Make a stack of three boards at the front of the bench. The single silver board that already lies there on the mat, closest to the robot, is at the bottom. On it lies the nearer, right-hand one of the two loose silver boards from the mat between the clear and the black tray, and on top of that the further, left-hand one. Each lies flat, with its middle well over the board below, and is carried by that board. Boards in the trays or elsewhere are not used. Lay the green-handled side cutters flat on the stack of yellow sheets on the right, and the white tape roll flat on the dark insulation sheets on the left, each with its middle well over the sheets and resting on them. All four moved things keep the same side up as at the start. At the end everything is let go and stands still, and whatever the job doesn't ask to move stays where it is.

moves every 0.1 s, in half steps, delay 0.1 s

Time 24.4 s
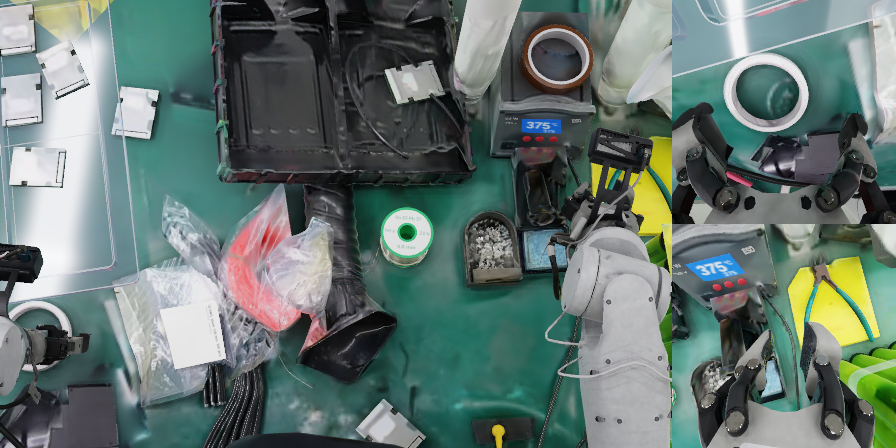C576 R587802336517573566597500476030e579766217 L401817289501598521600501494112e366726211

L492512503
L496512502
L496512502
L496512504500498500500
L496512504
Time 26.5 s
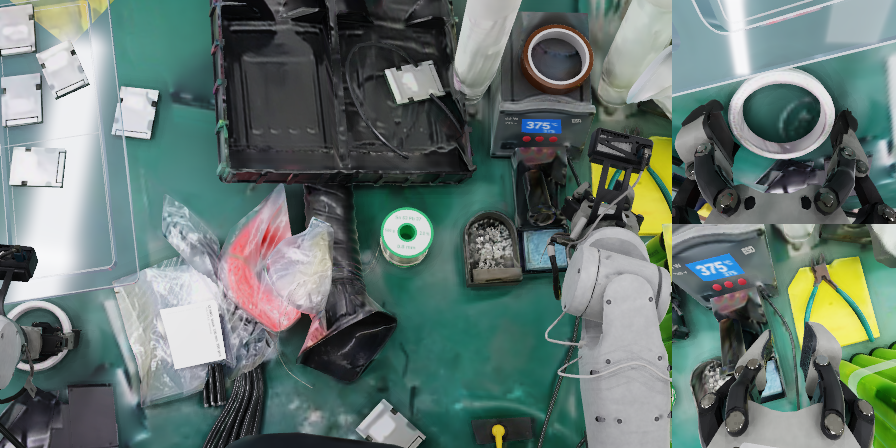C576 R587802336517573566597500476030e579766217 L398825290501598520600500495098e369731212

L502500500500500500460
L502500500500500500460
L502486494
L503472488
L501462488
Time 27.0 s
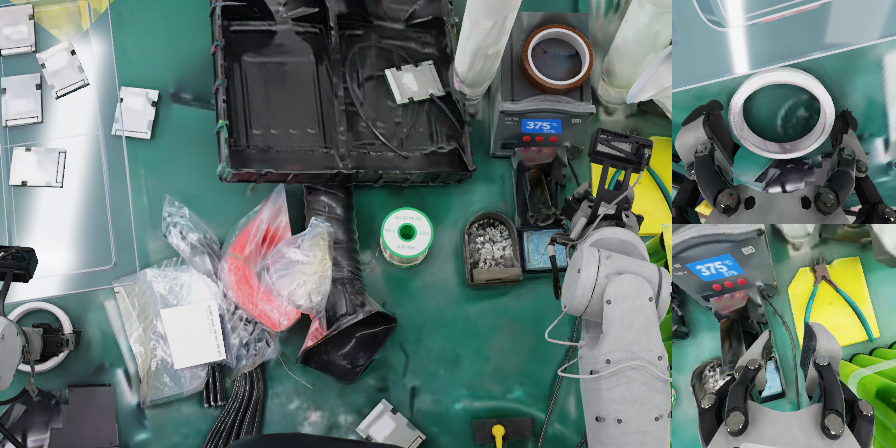C576 R587802336517573566597500476030e579766217 L399823289501598521600500496098e368729211

L501462488
L500476494
L498492496
hold
hold
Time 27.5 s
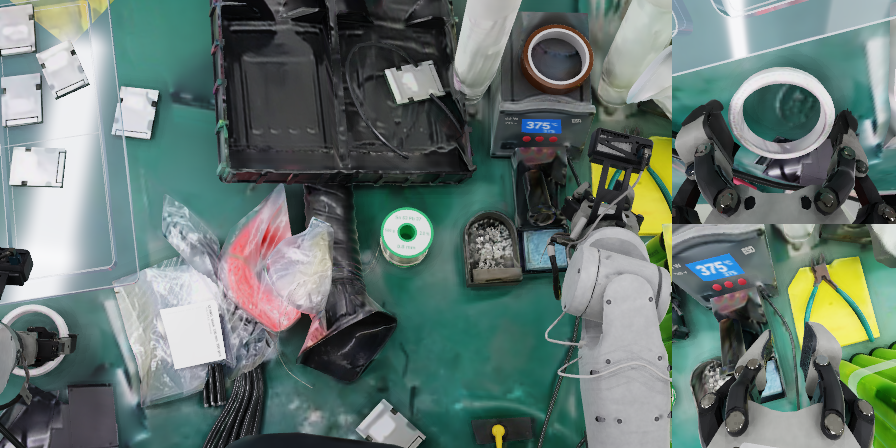C576 R587802336517573566597500476030e579766217 L399818287501598520600500496098e366725210

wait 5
L507492489500496500490
L517486479500492500490
L528480464500480500490
L533478454502468498490
L535482448504464496490
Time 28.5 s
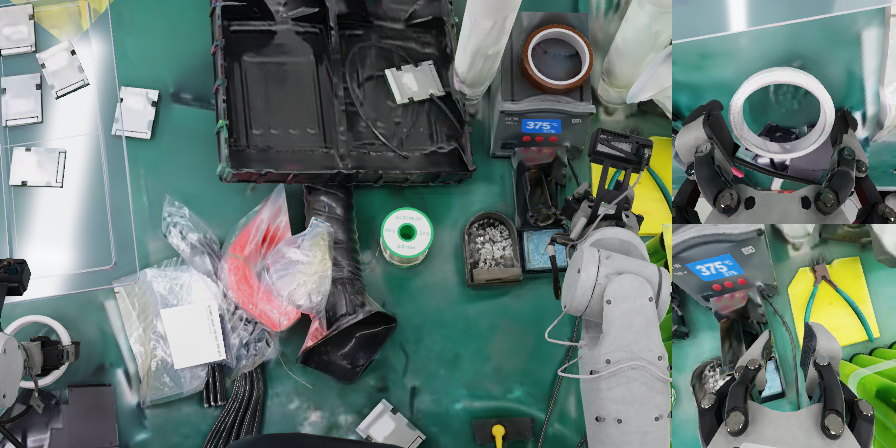C576 R587802336517573566597500476030e579766217 L403814282497598521599500511098e366724206

L530488442504464494490
L524492446500464498490
L519494449496462502490e525536458
L515496453496462504490e573586419
L517498449496462502490
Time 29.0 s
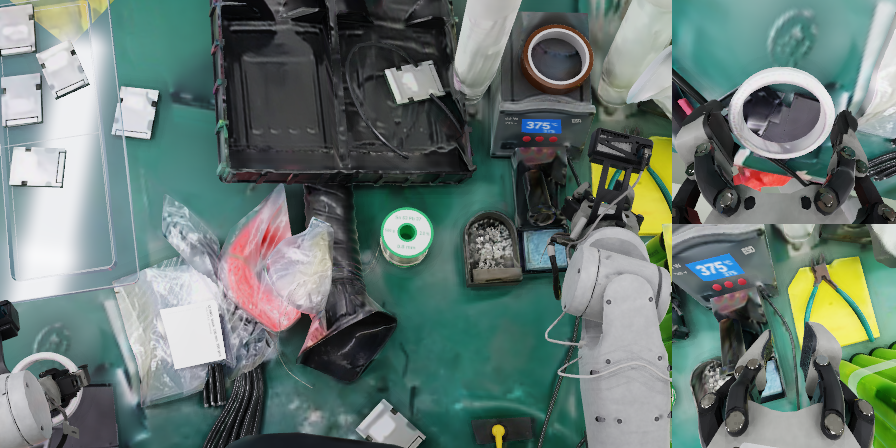C576 R587802336517573566597500476030e579766217 L407812269488597519591503541098e373730193

L510508439500458496490e619582388
L506514435501462492490e598538401
L499514452498478496490
L496520476500490498490
L497528486500494498490e556520468
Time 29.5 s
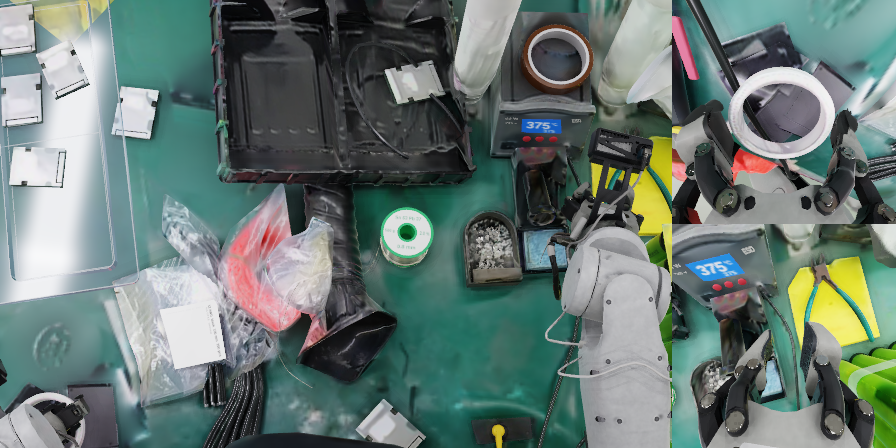C576 R587802336517573566597500476030e579766217 L408814259486598517579500561098e392743174

L497534480498494498490e566524468
L499528486500494498490
L497518492
L499516492
L500516496e542516491
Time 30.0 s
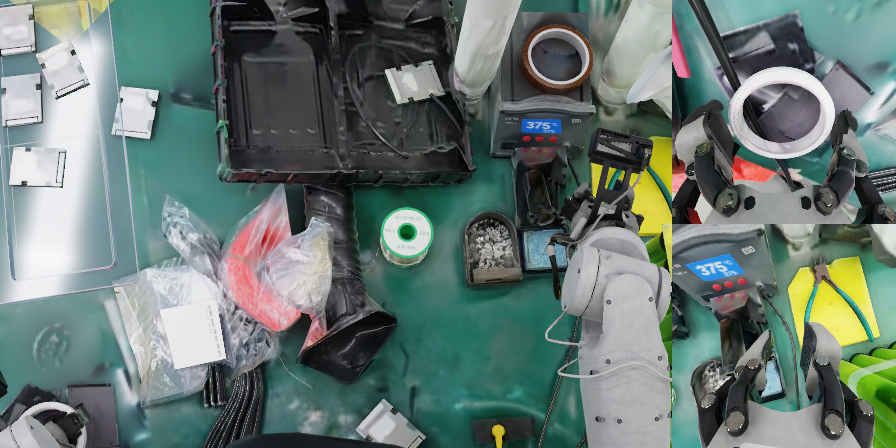C576 R587802336517573566597500476030e579766217 L407820256487598516577500564098e402746169

L502516496e547518491
L504514498
L502514498
L500514498
L502512498e532512498
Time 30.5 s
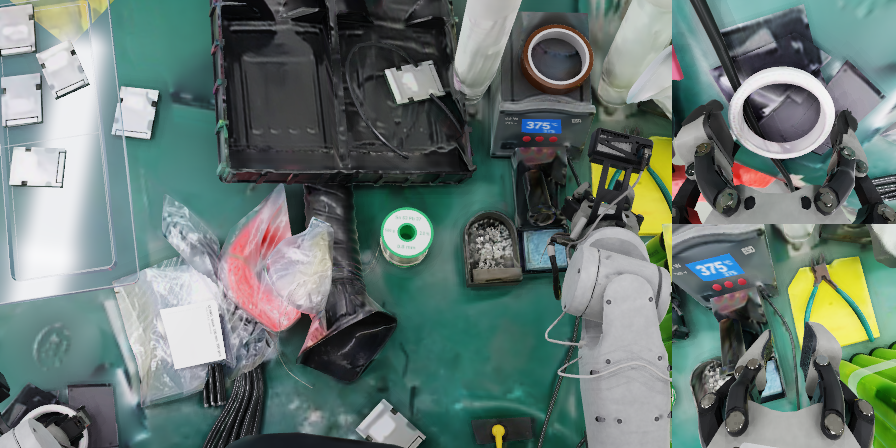C576 R587802336517573566597500476030e579766217 L407822255487598516577500564098e407748168

L502510498e530510498
L502508498
L502508498
L502508498
L502508498
L502508498
L502506498
L502506498
L502508498
L502508496
L502508496
L502508496
L502506496
L502492496498502498490
L502476496498508498490
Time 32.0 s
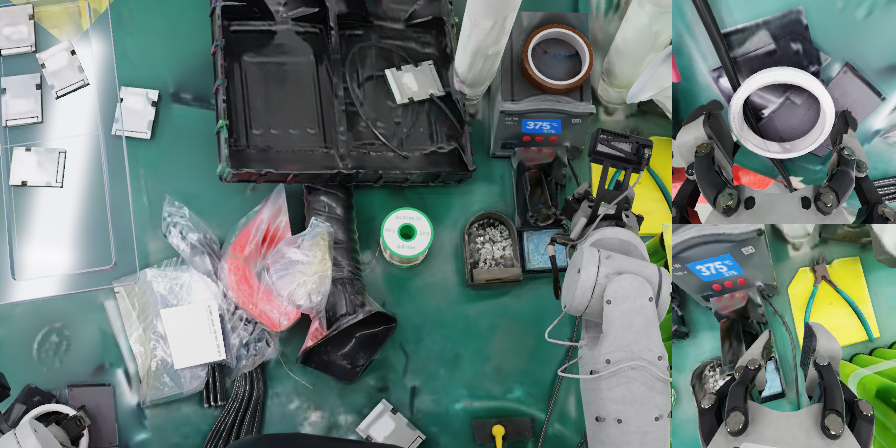C576 R587802336517573566597500476030e579766217 L407822255487598516577500563098e409748168

L504464502500520500490
L504462506502528500490
L506476506500534500490
L504490506500536502490
L504498506500538502490
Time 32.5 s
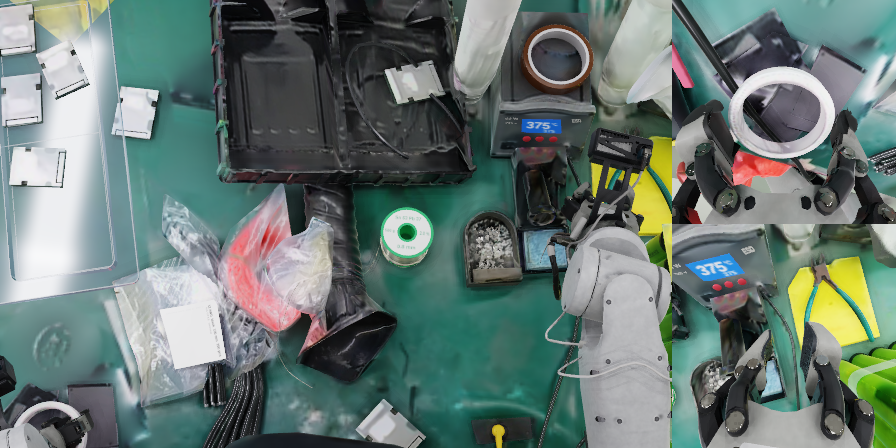C576 R587802336517573566597500476030e579766217 L408816256492598519591500542098e402744168

L506502506500538500490e447474514
L509502507500538500490e443474518
L506504506498540502490
L508506503498538500490
L508506505500538500490
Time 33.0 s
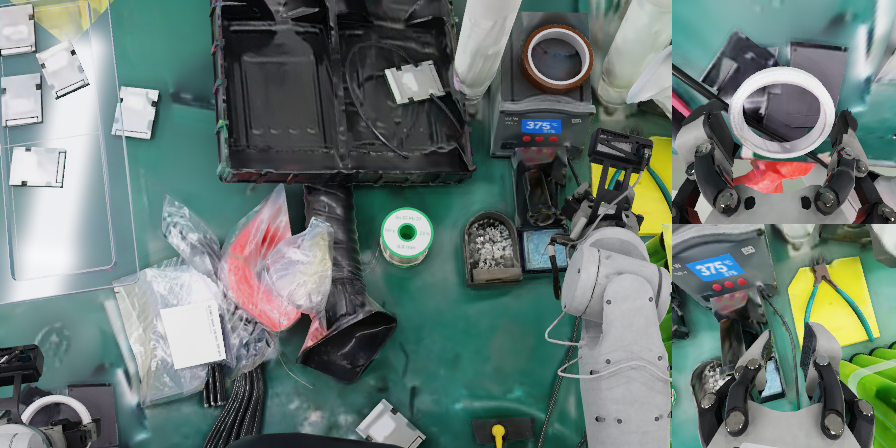C576 R587802336517573566597500476030e579766217 L410816258499598521600500509098e391739171

L506506506500538500490
L506506504498538500490e456476527
L504506504498538502490e456474529
L504508502500538502490
L506518502500534500490
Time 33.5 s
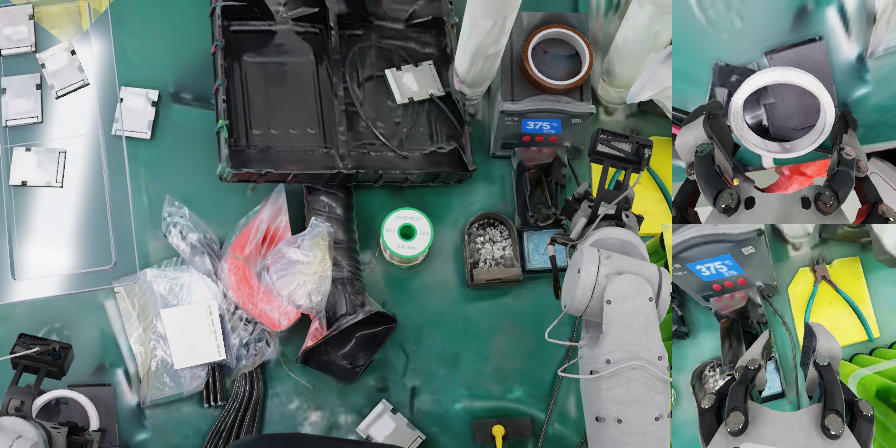C576 R587802336517573566597500476030e579766217 L412816260505598520597500474098e382735177

L506524502498526500490
L504522504498520500490
L502516506500516500490
L500514504500510500490
L500512502500506500490
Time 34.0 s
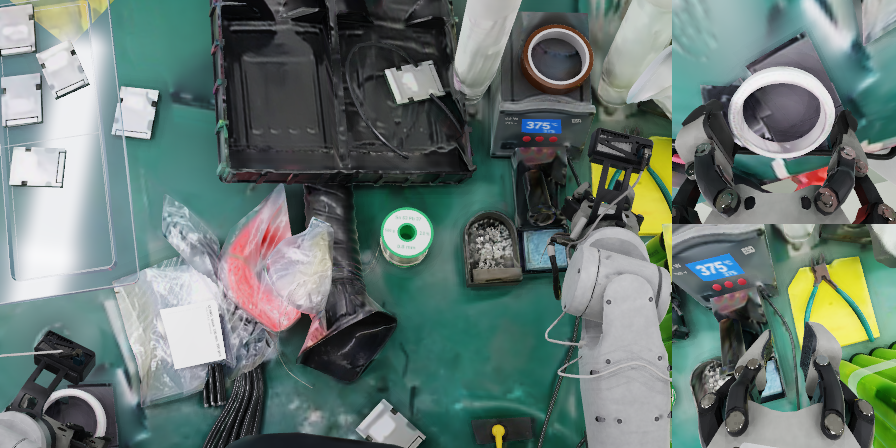C576 R587802336517573566597500476030e579766217 L413821260509598518591499458098e379733181

L502512502500506500490
L502512502500506500490
L500512502502506500490
L500510502
L500506498
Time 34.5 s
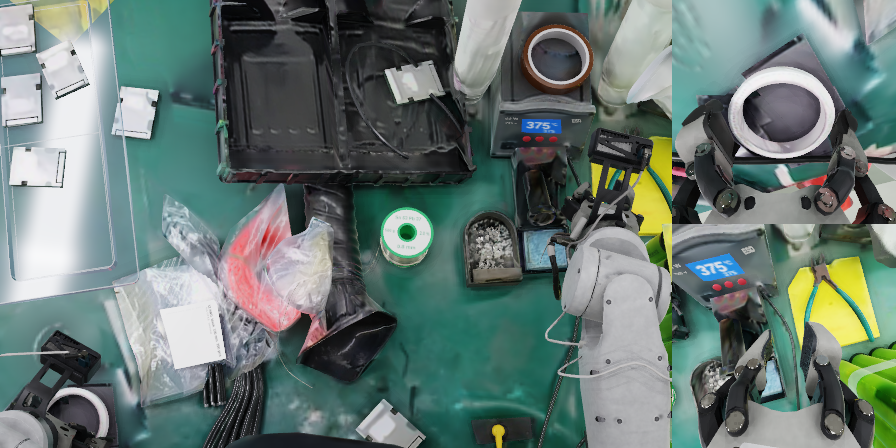C576 R587802336517573566597500476030e579766217 L413823261510598519589500454098e378734182

hold
hold
hold
L500502500500502502515
L500502500498502500515
L500500500500500500513
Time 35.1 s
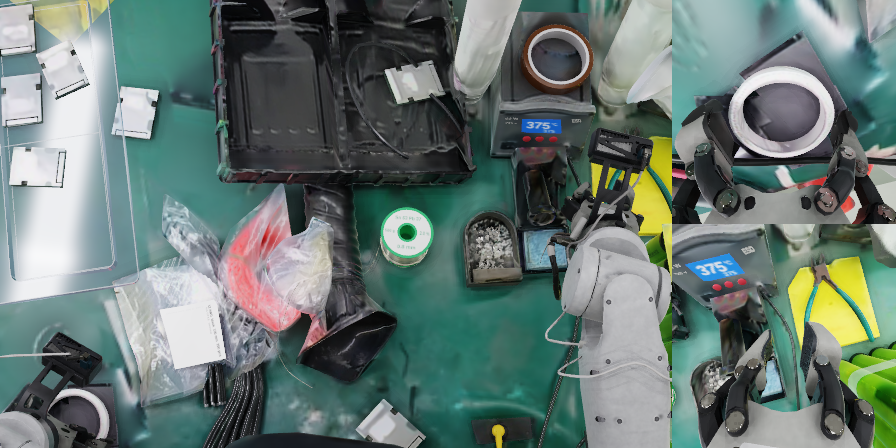C576 R587802336517573566597500476030e579766217 L413824260510598518589500454109e378734182

hold
hold
hold
hold
L502484504
L505470508
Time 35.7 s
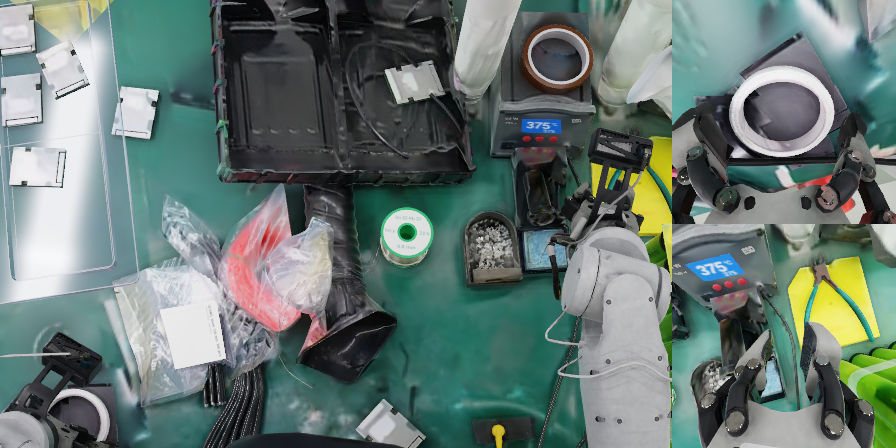C576 R587802336517573566597500476030e579766216 L413823261510598518589500454111e378734182

L505452516500498500500
L504440524502496502500
L503440540506492504500
L501446550508488503500
L500460562510484503500
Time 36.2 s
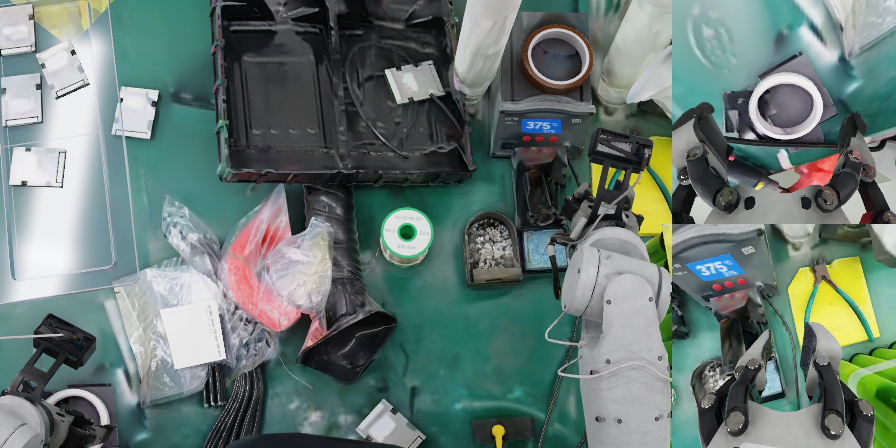C576 R587802336517573566597500476030e579766216 L414810267507598521592502460111e377734185

L499470570512482505500e487514551
L499484572512482503482e488514557
L497492570510482503482
L499494572510482501471
L503494572512484499480
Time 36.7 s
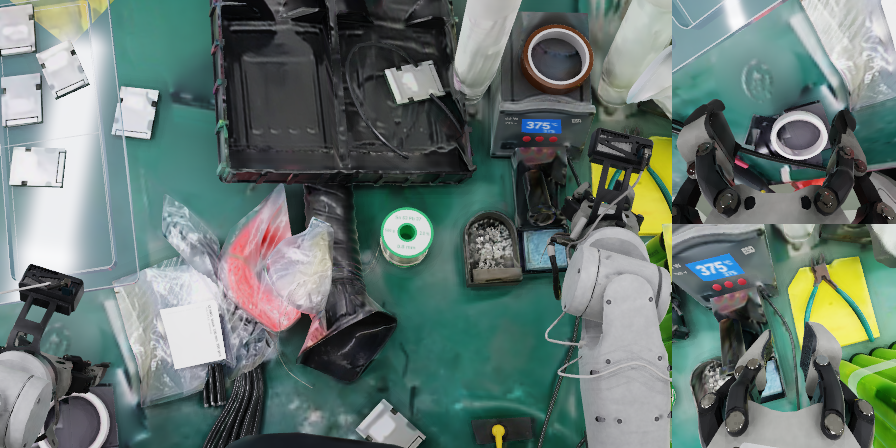C576 R587802336517573566597500476030e579766216 L413806284499595531597508477088e377739196

L505496572512484499471e503518552
L507496572512486499480e502514556
L507494574512488499471
L509494572510488497480
L515496571510488495470
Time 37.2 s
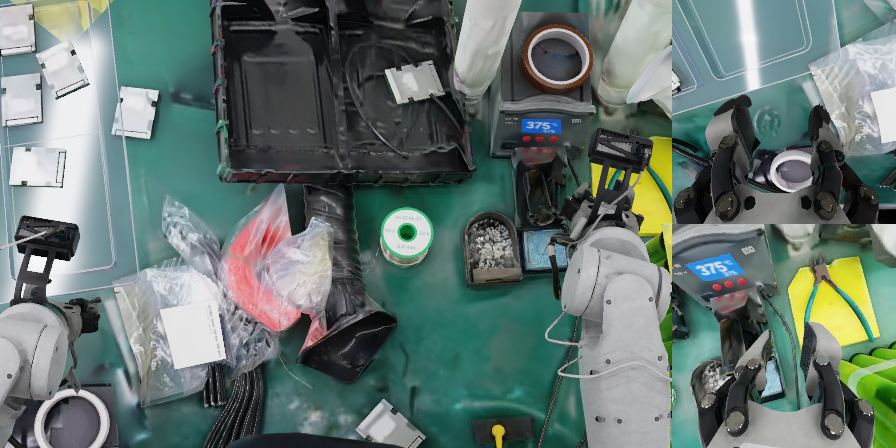C576 R587802336517573566597500476030e579766216 L415804302496592540599508490043e380745208

L515498571510488495479
L515500571508488493473e518514555
L515500571506488494482e518512557
L513502571506488496483
L519504571506486494492
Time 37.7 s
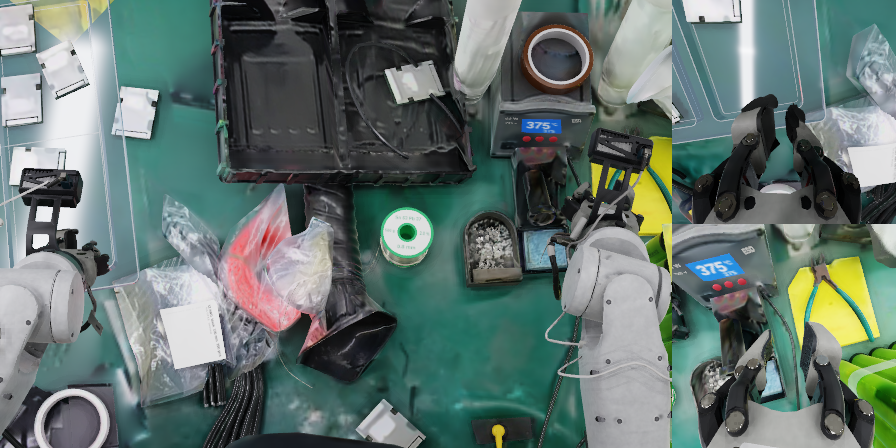C576 R587802336517573566597500476030e579766216 L418804319496589545600504502000e386751221

L521506569502484494500
L521506569500484494500
L523508569498484496500
L524508567498484496500e539498572
L528510566496484496500e541492573
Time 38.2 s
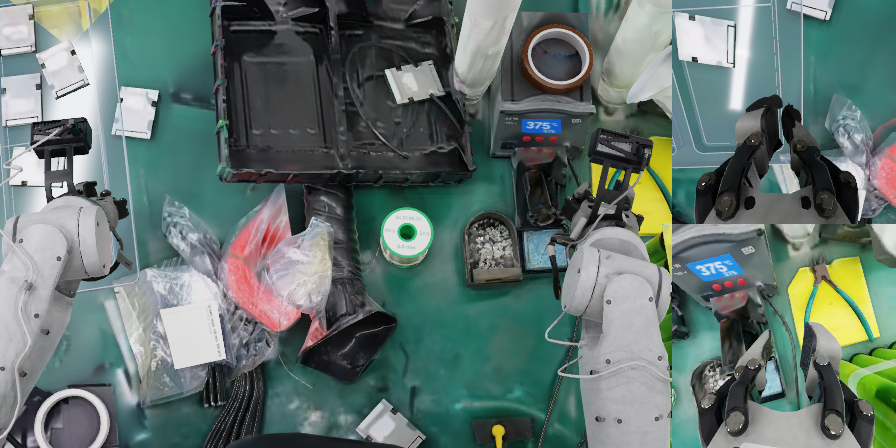C576 R587802336517573566597500476030e579766216 L424807336494590544599499517000e397754236

L524512567494484498500
L526518564494486500500
L522522557494486500500
L514516537496492500500
L508518528498494500500
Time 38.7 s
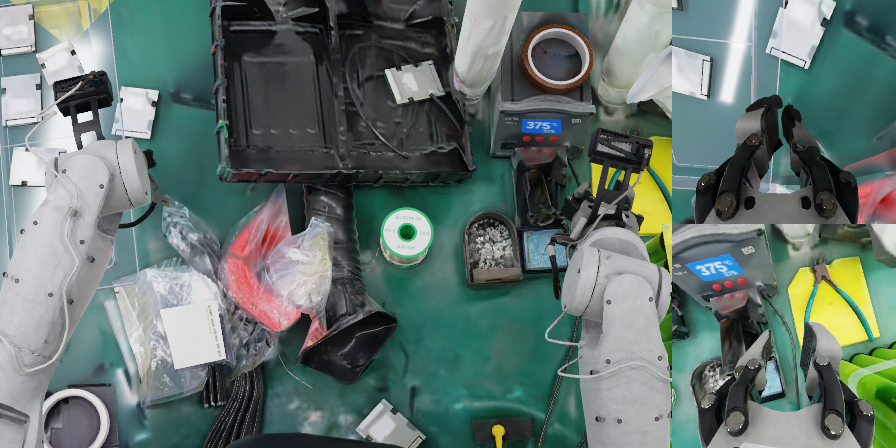C576 R587802336517573566597500476030e579766216 L429811350490592539596499528000e409752251

L504524526498496500500
L505526522496496500500
L503518518
L503512514
L501512510
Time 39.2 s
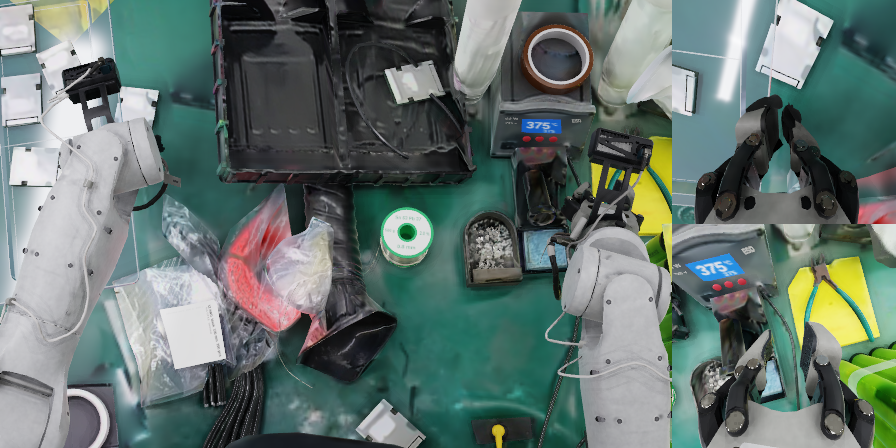C576 R587802336517573566597500476030e579766216 L430816355488592537595500531000e415750256

L501512508
L500510506
L501508508
L501508508
L500510506
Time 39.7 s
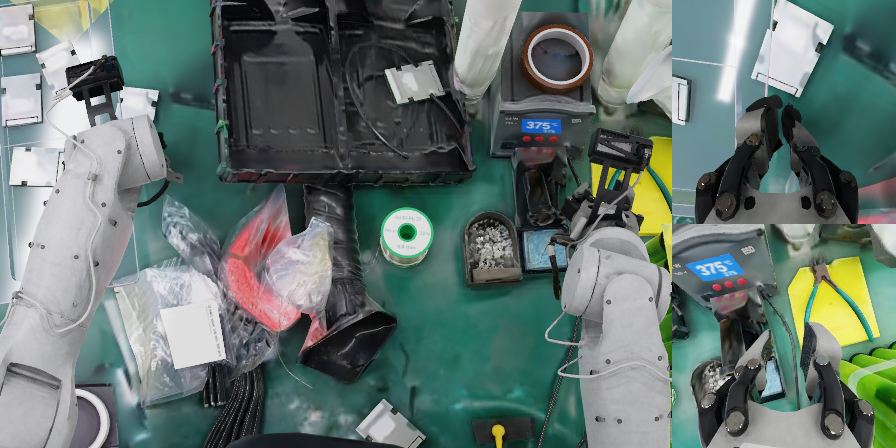C576 R587802336517573566597500476030e579766216 L430818356488592537595500531000e417749258

L500508504
L500504504
hold
hold
hold
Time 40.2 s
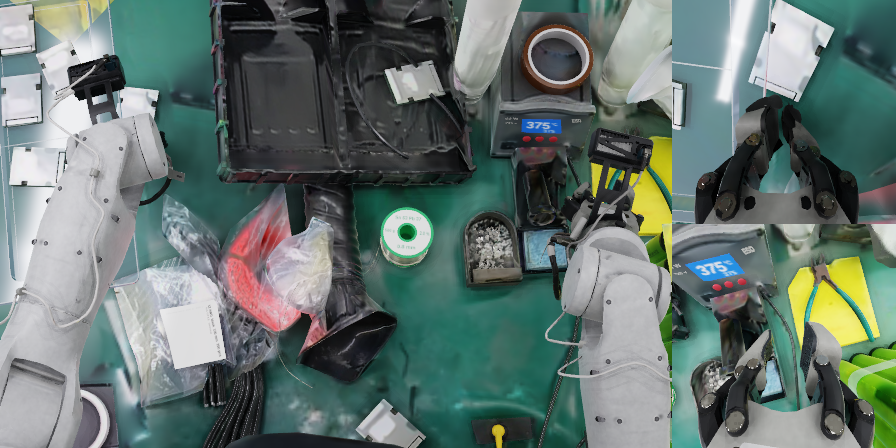C576 R587802336517573566597500476030e579766216 L430819357488592537595500531000e418749259

hold
L500510502
L498522502
L500522500
L500514500
L502506506
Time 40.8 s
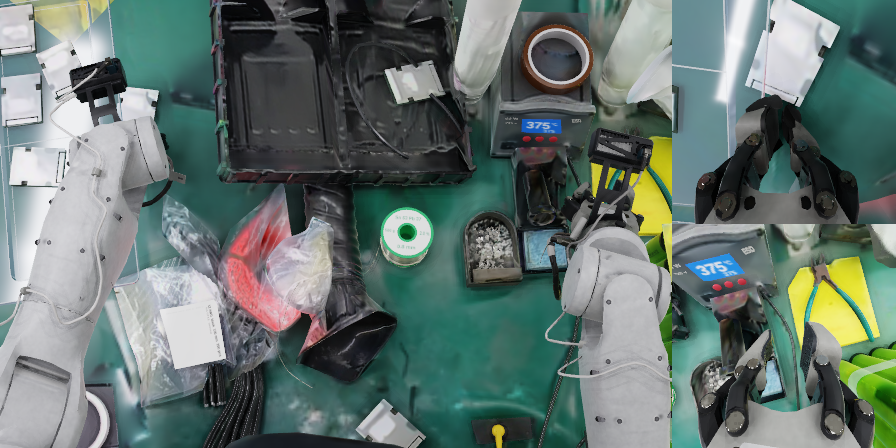C576 R587802336517573566597500476030e579766216 L430823357488592537595500531000e420749260

L503502510
L511500513
L519500515
L525500512
L527502510
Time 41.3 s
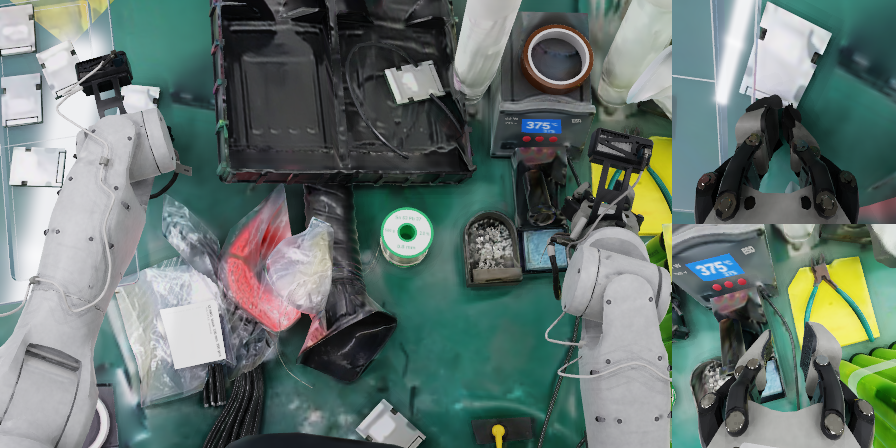C576 R587802336517573566597500476030e579766216 L432823361488592537595500531000e423747262

L522504507
L520504503
L520506499
L520506499
L520508499
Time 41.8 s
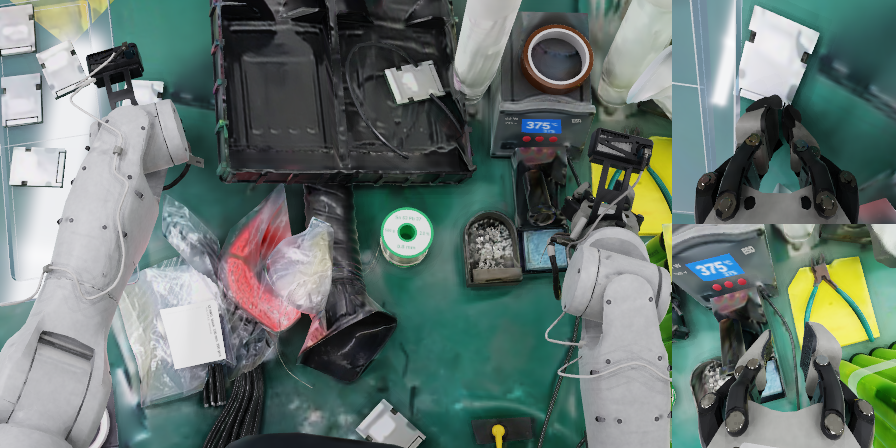C576 R587802336517573566597500476030e579766216 L435822363488592538595500532000e426744265

L518508499
L518508497
L518508497
L516508495
L510508495
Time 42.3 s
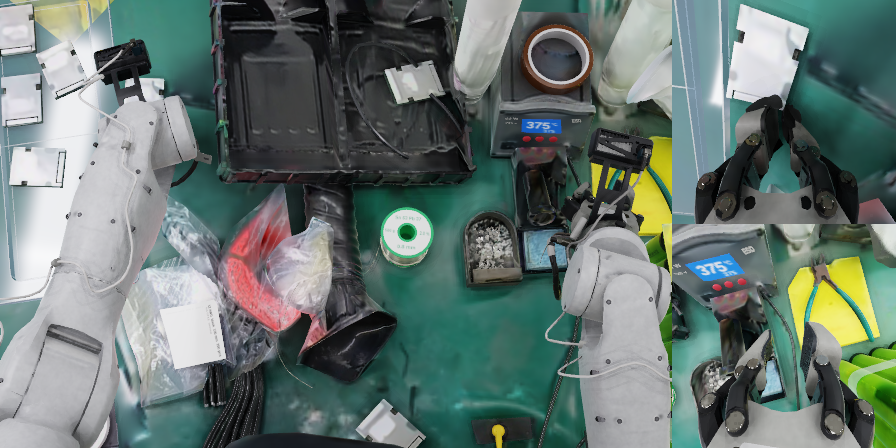C576 R587802336517573566597500476030e579766216 L438822364488592538595499531000e428743266

L504506496
hold
hold
hold
L500488498502500502514
L500476498504500504508
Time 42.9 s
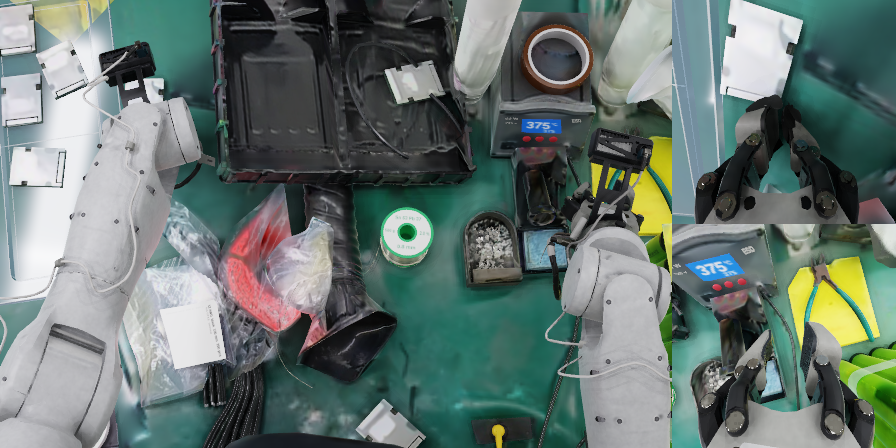C576 R587802336517573566597500476030e579766216 L439822363488592537595500531002e429744266

L491474517513506509540
L486478533517510515540
L488486525511506511532
L491494523509504507532
L492498529511506507523
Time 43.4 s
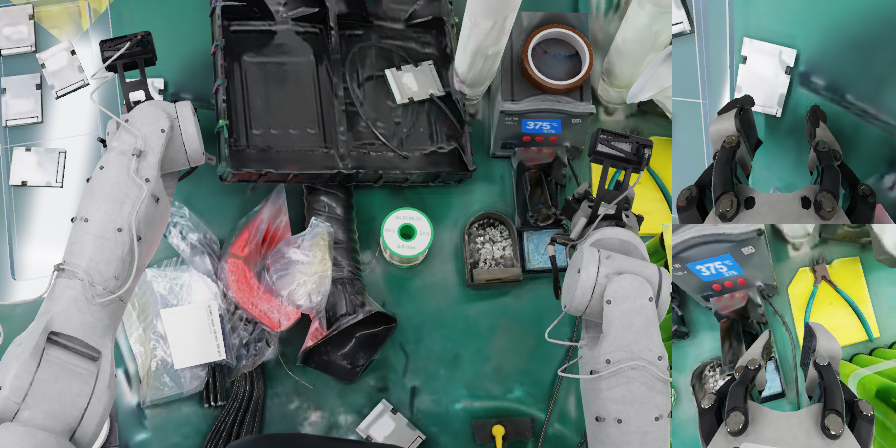C576 R587802336517573566597500476030e579766216 L437817369483586548596504527057e428745265

L494500526511504507513
L493500520508504505500
L497500516506504506500
L497500508
L499498508
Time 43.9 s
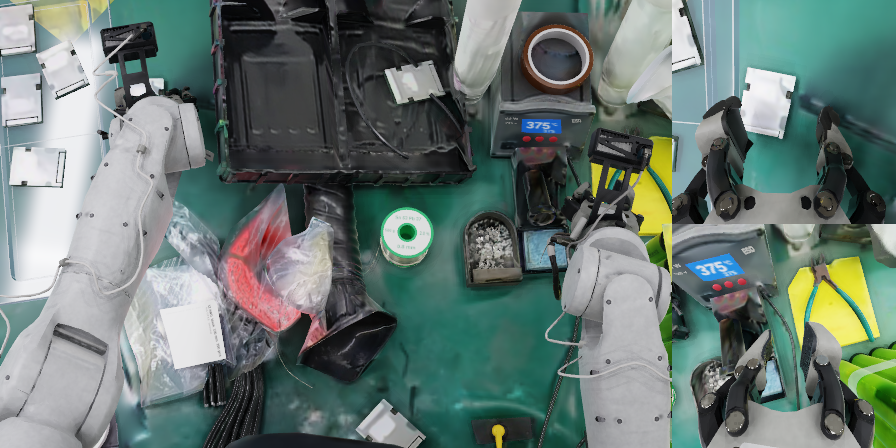C576 R587802336517573566597500476030e579766216 L436818373481582554597507524069e429743266

L497498510502502502500
L497498512504502504500
L497502510504502504500
L497502510504502504500
L499500508
